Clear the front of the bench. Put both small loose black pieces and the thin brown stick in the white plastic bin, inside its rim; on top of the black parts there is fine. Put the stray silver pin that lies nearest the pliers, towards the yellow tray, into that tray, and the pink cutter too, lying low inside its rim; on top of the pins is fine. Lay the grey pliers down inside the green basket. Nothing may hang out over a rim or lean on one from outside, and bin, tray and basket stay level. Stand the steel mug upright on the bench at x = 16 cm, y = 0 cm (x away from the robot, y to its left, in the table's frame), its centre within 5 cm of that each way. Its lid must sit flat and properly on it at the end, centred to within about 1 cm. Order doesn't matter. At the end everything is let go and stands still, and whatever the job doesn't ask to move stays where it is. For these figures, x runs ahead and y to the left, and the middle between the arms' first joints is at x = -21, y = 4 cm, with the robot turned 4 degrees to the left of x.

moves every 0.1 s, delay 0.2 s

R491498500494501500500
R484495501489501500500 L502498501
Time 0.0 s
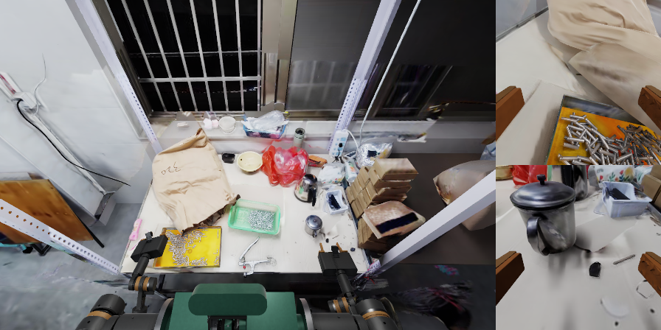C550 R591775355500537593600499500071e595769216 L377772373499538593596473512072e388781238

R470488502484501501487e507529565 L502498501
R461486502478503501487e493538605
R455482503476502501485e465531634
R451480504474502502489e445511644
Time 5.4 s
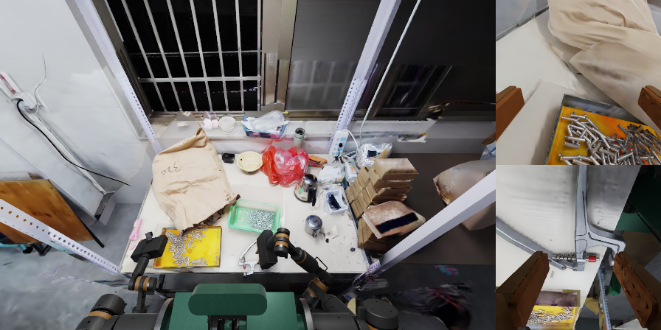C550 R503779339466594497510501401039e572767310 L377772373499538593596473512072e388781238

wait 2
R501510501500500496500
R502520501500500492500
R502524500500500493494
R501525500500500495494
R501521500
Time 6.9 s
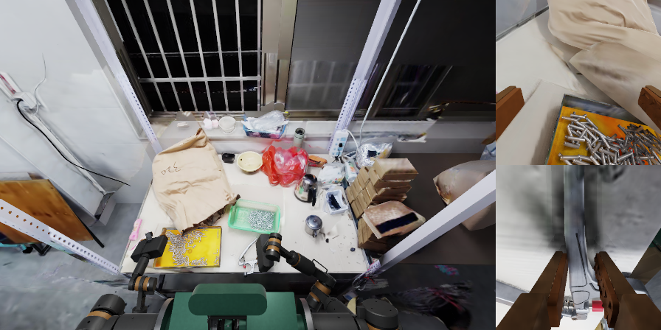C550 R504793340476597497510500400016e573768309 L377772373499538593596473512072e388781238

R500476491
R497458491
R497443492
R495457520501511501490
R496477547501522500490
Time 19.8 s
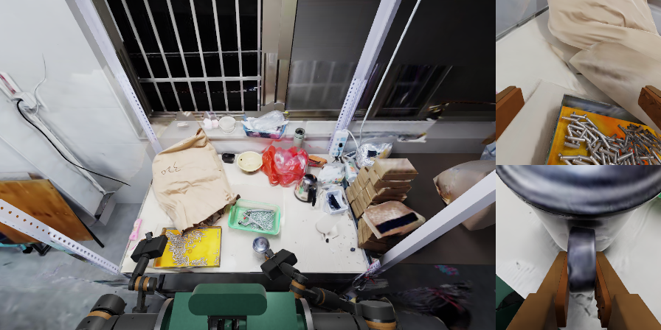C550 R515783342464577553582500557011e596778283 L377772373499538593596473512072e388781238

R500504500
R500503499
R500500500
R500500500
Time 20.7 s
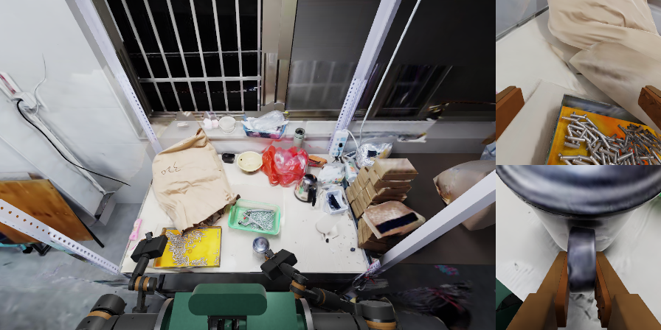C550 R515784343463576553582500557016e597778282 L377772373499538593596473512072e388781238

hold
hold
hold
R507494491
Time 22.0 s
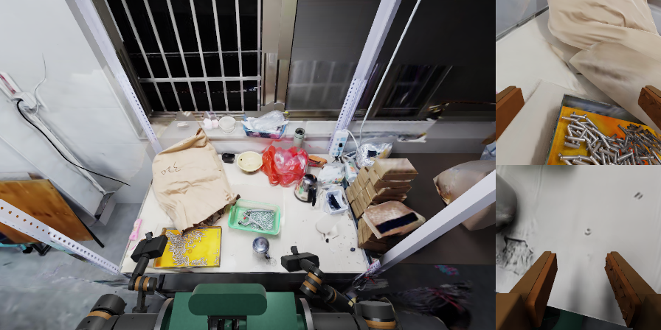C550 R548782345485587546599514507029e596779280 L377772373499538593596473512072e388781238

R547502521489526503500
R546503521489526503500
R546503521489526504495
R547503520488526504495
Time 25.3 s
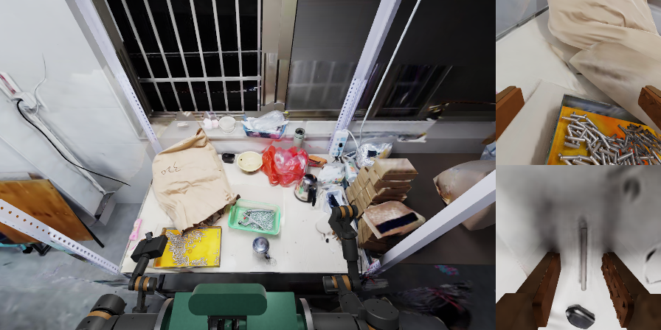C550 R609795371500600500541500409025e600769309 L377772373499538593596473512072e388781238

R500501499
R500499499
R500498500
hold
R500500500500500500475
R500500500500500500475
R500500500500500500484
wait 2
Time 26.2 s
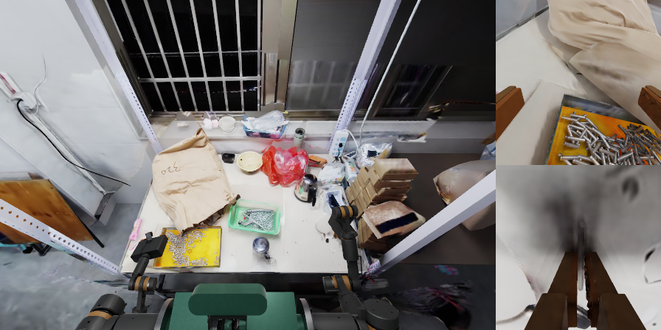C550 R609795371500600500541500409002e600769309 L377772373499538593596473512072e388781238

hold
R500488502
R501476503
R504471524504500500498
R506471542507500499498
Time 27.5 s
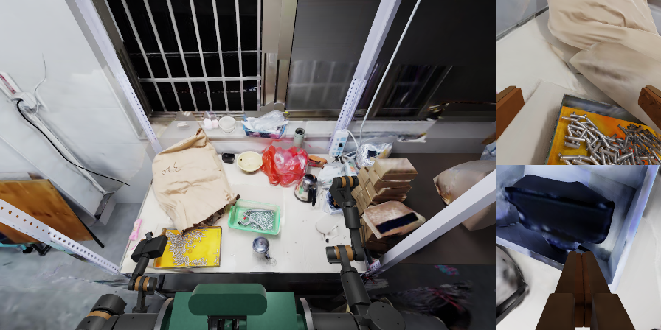C550 R615779419501599517541515410000e603742335 L377772373499538593596473512072e388781238

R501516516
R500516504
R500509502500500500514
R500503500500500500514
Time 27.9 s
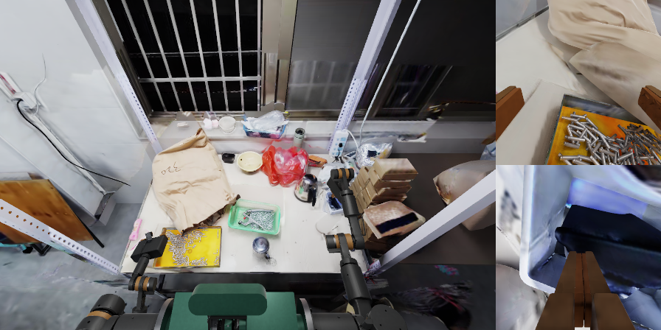C550 R616785427501598517541515410000e601733341 L377772373499538593596473512072e388781238

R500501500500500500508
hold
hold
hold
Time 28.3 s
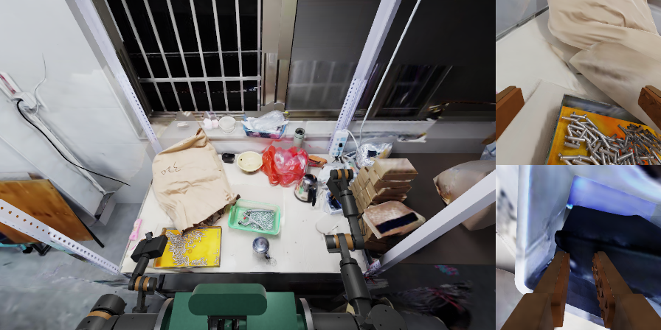C550 R616786427501598517541515410013e601734340 L377772373499538593596473512072e388781238

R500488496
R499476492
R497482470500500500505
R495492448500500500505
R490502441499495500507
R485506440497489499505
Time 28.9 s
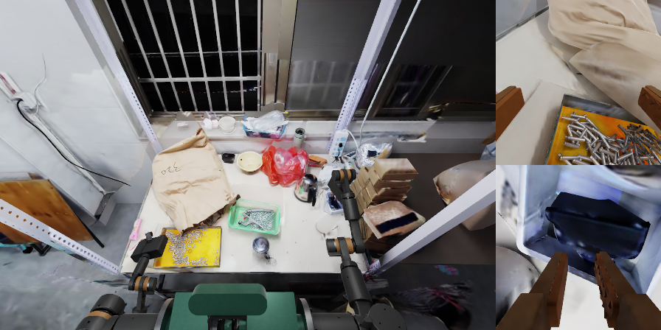C550 R614778414502599517542514410018e603742334 L377772373499538593596473512072e388781238

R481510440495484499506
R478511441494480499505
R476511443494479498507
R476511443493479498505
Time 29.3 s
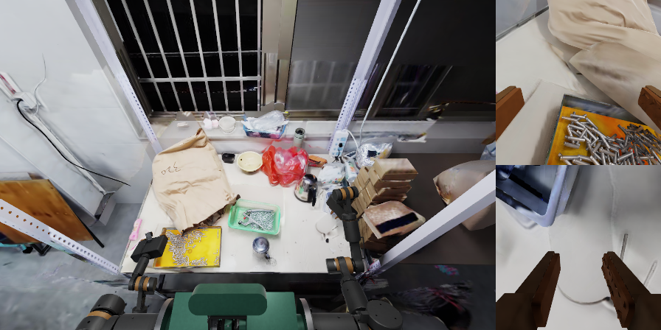C550 R606781388499600510562508422027e603758321 L377772373499538593596473512072e388781238

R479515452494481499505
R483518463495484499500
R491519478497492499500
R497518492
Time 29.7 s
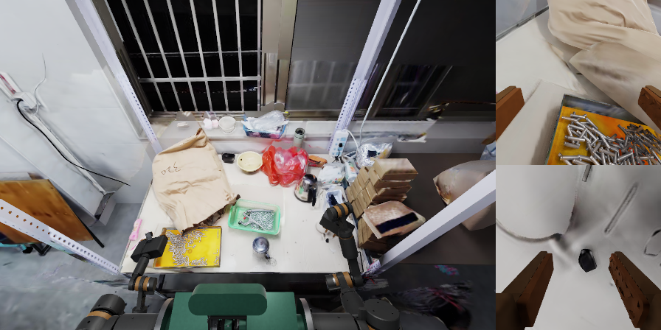C550 R597787367500600501582500442035e602767310 L377772373499538593596473512072e388781238

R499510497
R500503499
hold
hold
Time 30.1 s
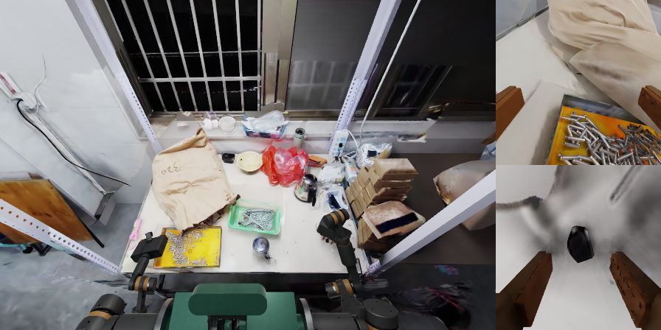C550 R596792364500600500583500444035e602770305 L377772373499538593596473512072e388781238

R501503502500499501500
R502506505500497501500
R502506503
R501506501
R500504500500500500464
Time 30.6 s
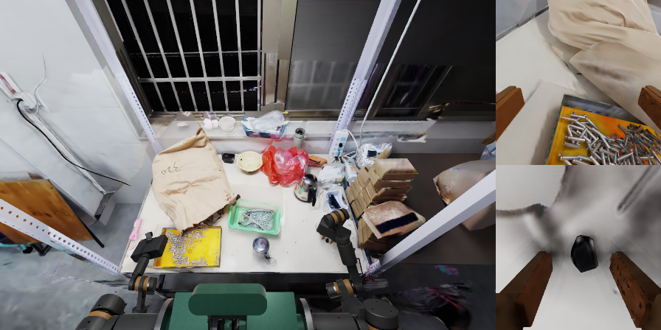C550 R596794366499600500584501446035e602770305 L377772373499538593596473512072e388781238

R500502499500500500464
R500501500500500500474
R500500500500500500485
R500500500500500500485
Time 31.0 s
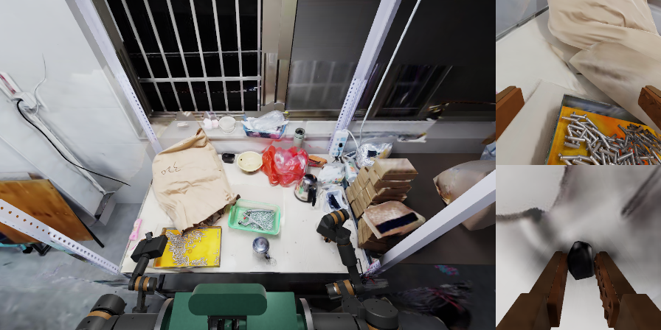C550 R596795366499600500584501446016e603770305 L377772373499538593596473512072e388781238

R500500500500500500484
R501489501
R502477502
R511472518503508500490
R519471532506516501490
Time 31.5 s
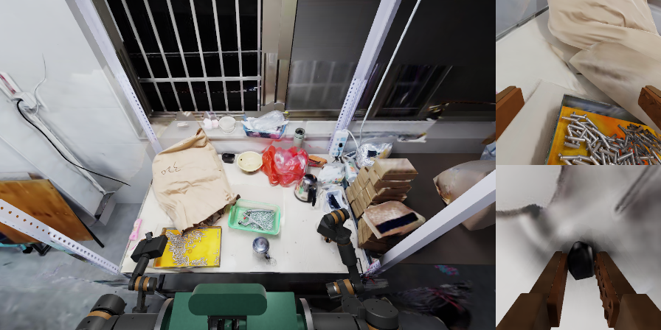C550 R597791366500600499584500446016e603768308 L377772373499538593596473512072e388781238

R526478542508520501490
R530484549509523501490
R528488552508521501490
R524490555507519501490
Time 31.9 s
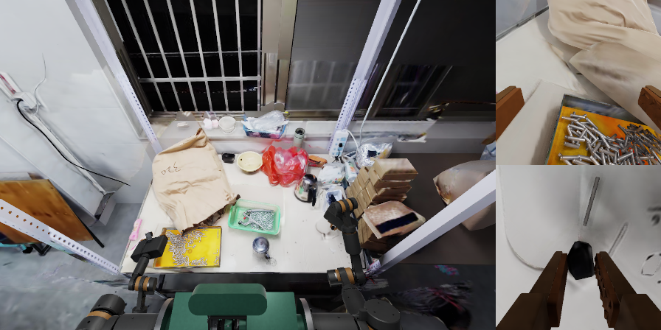C550 R607781384500599511565508424016e605760318 L377772373499538593596473512072e388781238

R515494554503510501490
R508498554
R505505543
R503512530
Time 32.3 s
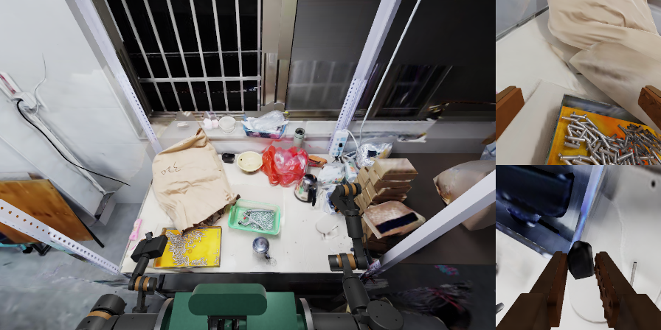C550 R615779408501599517551514415016e606750328 L377772373499538593596473512072e388781238

R502515516
R501517505
R500510502500500500514
R500502500500500500512
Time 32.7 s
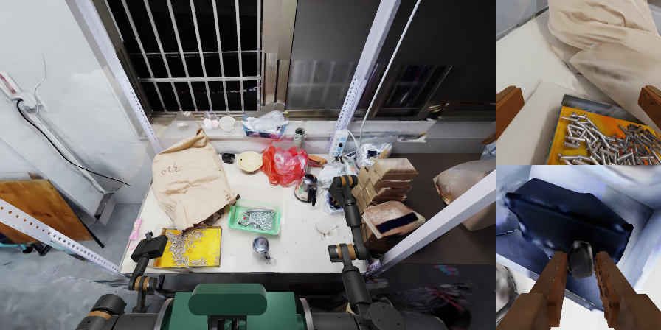C550 R616785417501598517551514415016e605743333 L377772373499538593596473512072e388781238

R499500500500500500507
hold
hold
hold
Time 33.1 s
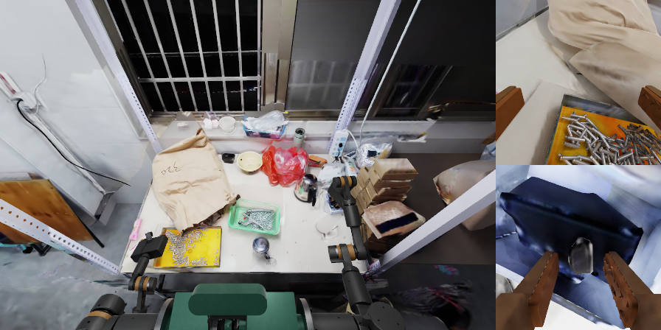C550 R616785417501599517551514415027e605744333 L377772373499538593596473512072e388781238

hold
R500489496
R500477492
R496483472
R494492451
R493506443496500500495
R493514443493500501495
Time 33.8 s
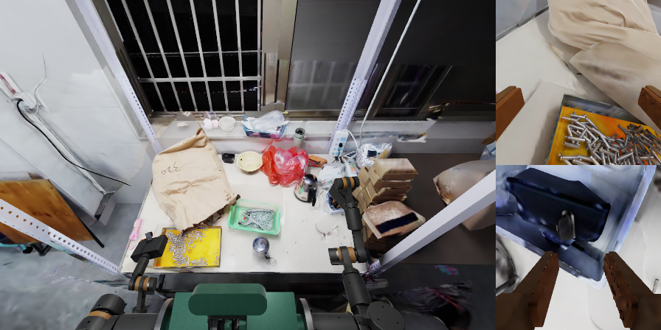C550 R614779404501599517551514415027e606749329 L377772373499538593596473512072e388781238

R494523456490500501500
R496531470487500501500
R498526484492500500500
R499519495
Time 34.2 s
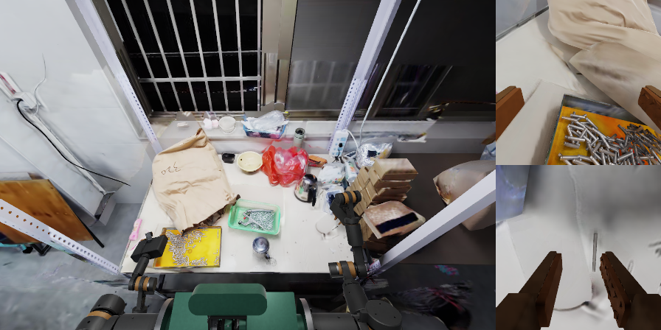C550 R612788385500600502551502414023e606759319 L377772373499538593596473512072e388781238

R499510498
R500503499
hold
hold
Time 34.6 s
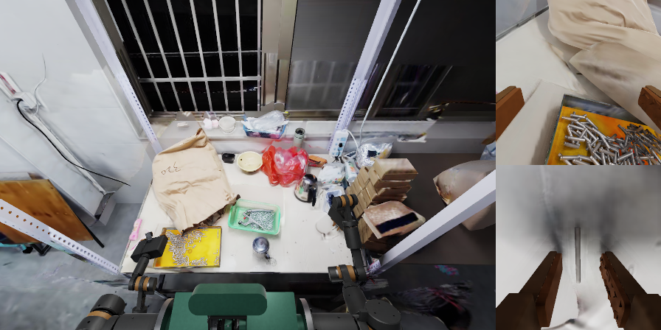C550 R612793383500600500551500414023e606761317 L377772373499538593596473512072e388781238

R499501500
R499502500
R499503500
R499503500
R499503500
R498503501501500501500
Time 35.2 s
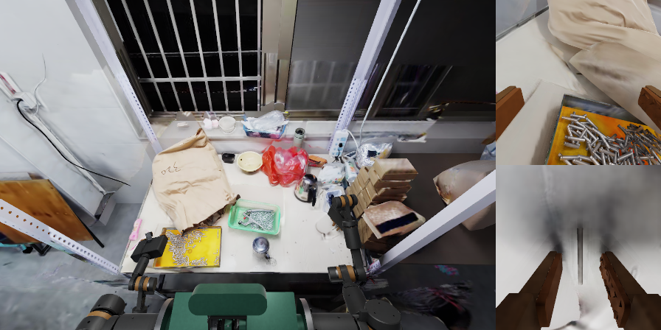C550 R611794383500600500551500414023e605761317 L377772373499538593596473512072e388781238

R499503500
R500503499
R500503500
R499503500
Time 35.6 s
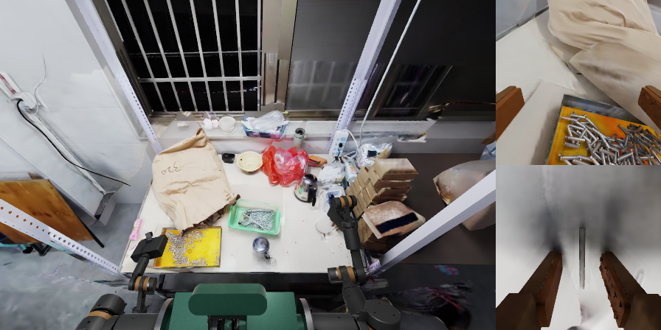C550 R611795383500600500551500414023e605762316 L377772373499538593596473512072e388781238

R500500500
R500500500
hold
R500500500
R500499499
hold
R500500500500500500477
R500500500500500500477
R500500500500500500486
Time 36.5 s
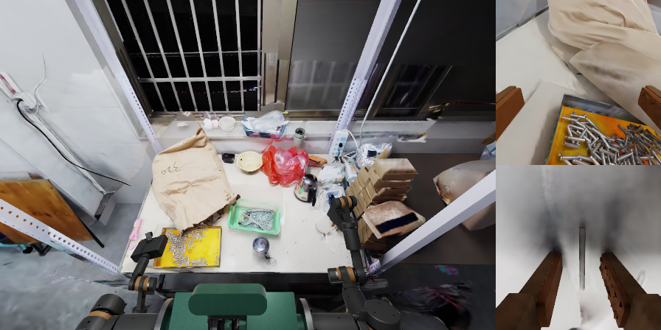C550 R611795383500600501551501414013e605762316 L377772373499538593596473512072e388781238

hold
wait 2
R500488502
R500476503
R503468523505500500498
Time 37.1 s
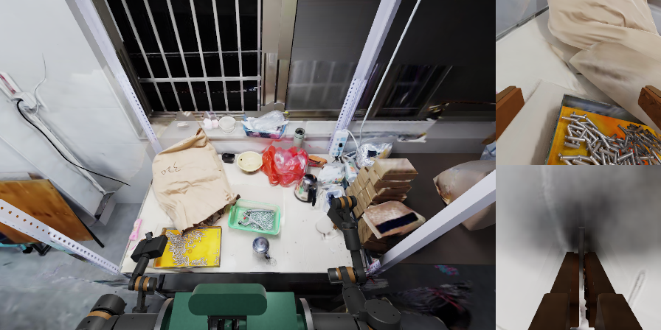C550 R611794382500600499551499414002e605760318 L377772373499538593596473512072e388781238

R505466541510500499498
R506474552511500498498
R507483559511501499498
R507490558506501500498
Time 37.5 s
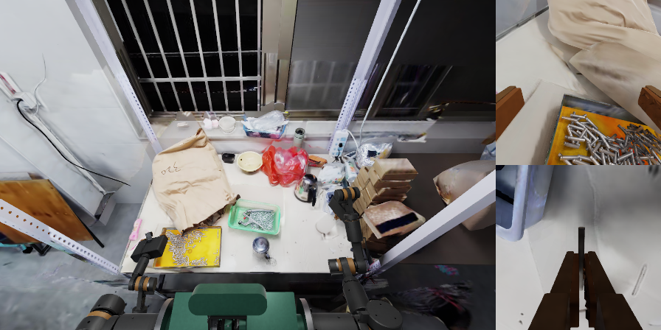C550 R612781399501599512551510415002e606752326 L377772373499538593596473512072e388781238

R506496557
R504504545
R502511533
R501516517
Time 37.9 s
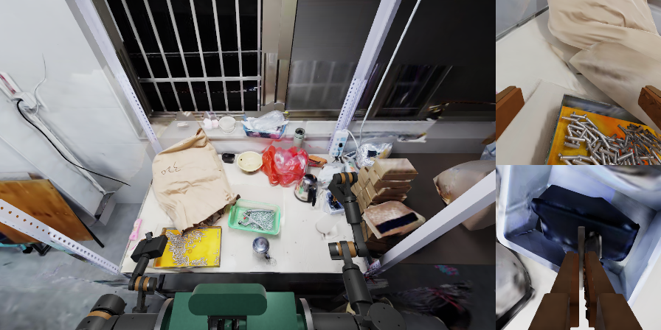C550 R616779423501598518550515415002e605739337 L377772373499538593596473512072e388781238

R500516505
R500510501499500500514
R500503500499500500512
R500500500500499500506
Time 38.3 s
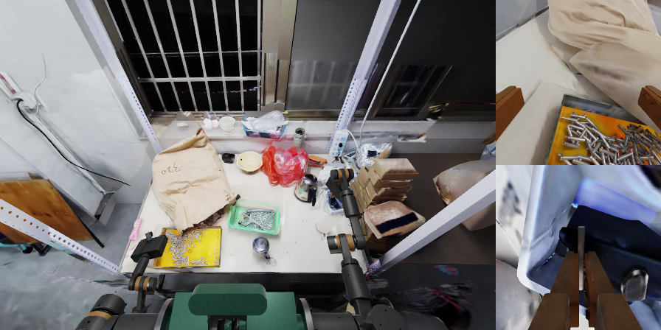C550 R616786427501599517550514415007e603733340 L377772373499538593596473512072e388781238

hold
hold
hold
hold
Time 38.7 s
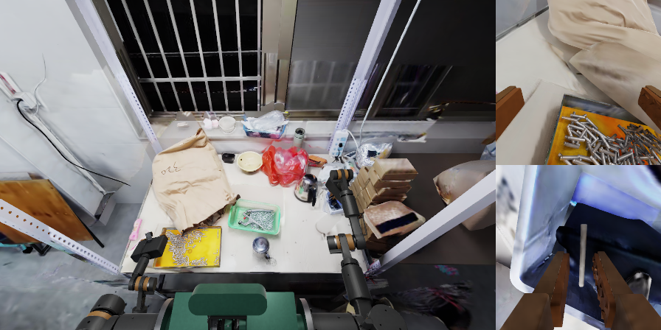C550 R616786427501599517551514415013e603734340 L377772373499538593596473512072e388781238

R500488496
R499477491
R497483469501500500505
R496493447501500500505
R499502438500505494507
R502505436500509488505
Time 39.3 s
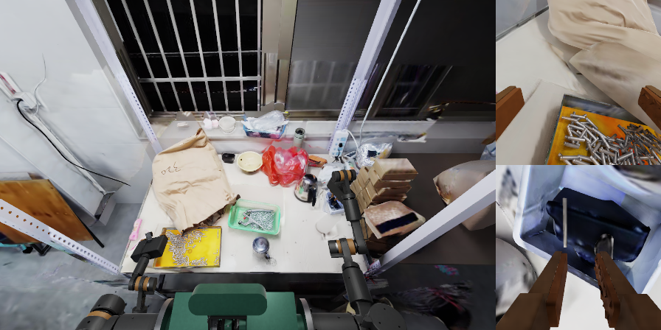C550 R614779414501599517551514415018e605743333 L377772373499538593596473512072e388781238

R505506436501511484506
R507507436502514481505
R508507436502515481506
R510508436501514482500
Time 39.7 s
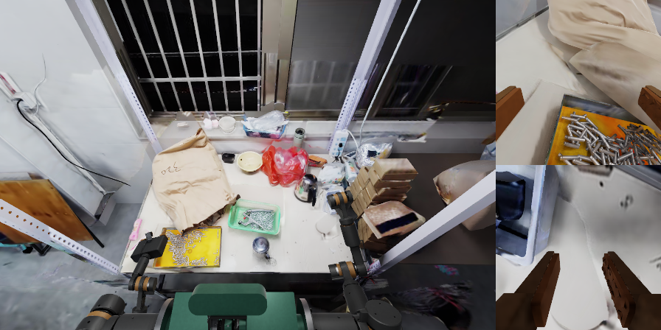C550 R617780386528595516536505407028e606761316 L377772373499538593596473512072e388781238

R514509445499519487506
R516510453499524493505
R515513465500522497500
R514518473499519499500
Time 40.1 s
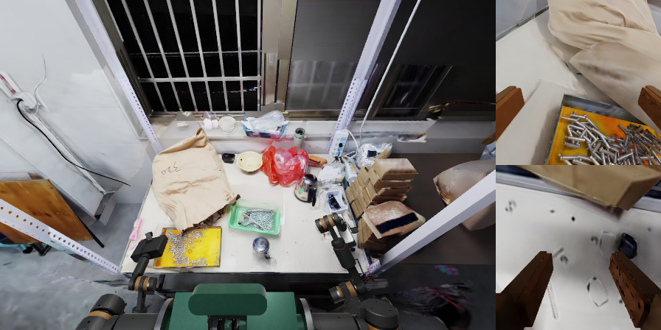C550 R623783361550587504506501400036e605770302 L377772373499538593596473512072e388781238

R508519484499510500500
R503519494
R501511497
R500502498
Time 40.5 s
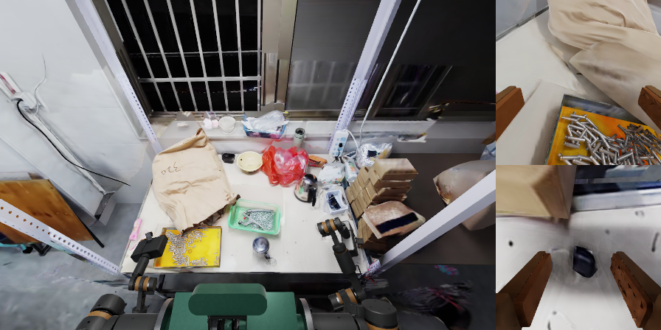C550 R627791354550586495490500401036e604773297 L377772373499538593596473512072e388781238

hold
hold
R500502501501502500500
R500504502501504500500
R500506501
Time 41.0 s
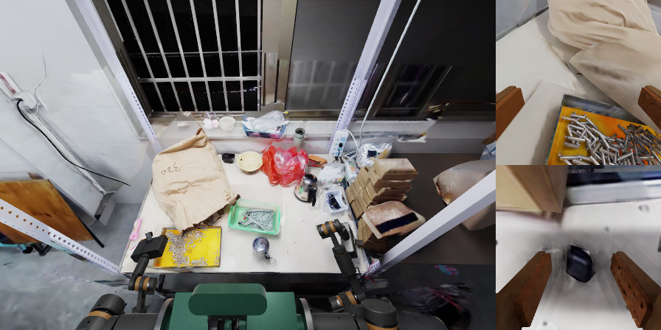C550 R627792353550586494488500401036e604774295 L377772373499538593596473512072e388781238

R500506500
R500504500500500500463
R500502500500500500463
R500500500500500500473
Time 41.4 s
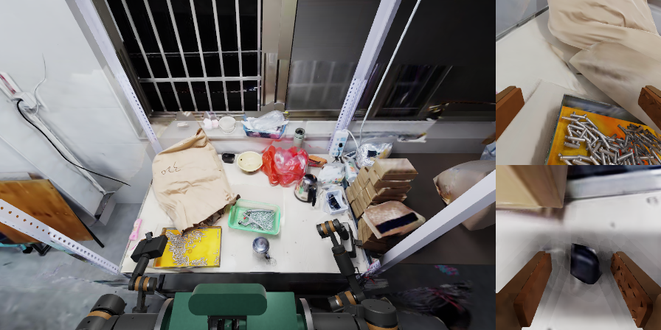C550 R627794354550586494486501401027e603774295 L377772373499538593596473512072e388781238

R500500500500500500482
R500500500500500500482
R500500500500500500482
R493491501
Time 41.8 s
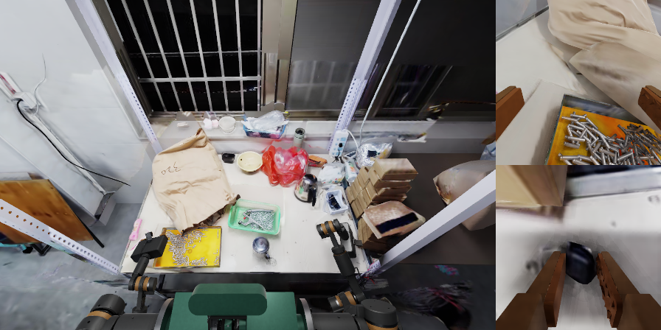C550 R627794354550586494486501401018e603774297 L377772373499538593596473512072e388781238

R485481501
R480474519502497506490
R476472535504494511490
R482479549506492515490
R488488558507490518490
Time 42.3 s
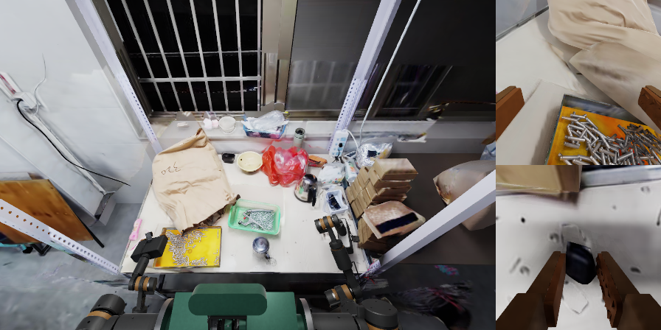C550 R619784361543590498490502401018e600770305 L377772373499538593596473512072e388781238

R490490559507490518490
R490490560506490518490
R494492560505491516490
R497493560505493514490
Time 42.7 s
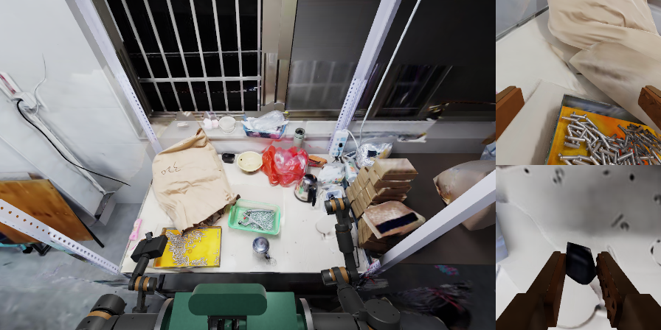C550 R613781387515598511505511401018e599760320 L377772373499538593596473512072e388781238

R503495558503497508490
R508496556
R508504543
R507512531
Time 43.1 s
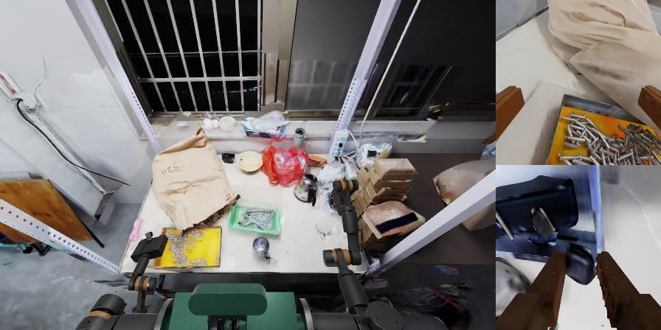C550 R614779413501599517509517402018e600747332 L377772373499538593596473512072e388781238

R503515517
R501516505
R500509502500499500514
R500503499500499500512
